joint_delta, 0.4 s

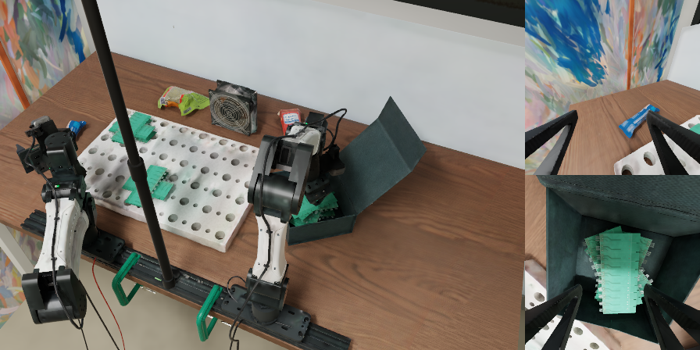R joints 6 98 65 -46 4 44, 341 -230 94, 21 -5 -98, -62 -78 -9, 82. L joints 32 1 3 -7 -37 0, 121 445 207, 36 93 -6, 93 -36 -6, 91. Camera -445 -429 1050, 61 26 -75, 40 -92 1

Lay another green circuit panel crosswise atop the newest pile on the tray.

R490531472537497492499 L500500500500500500501
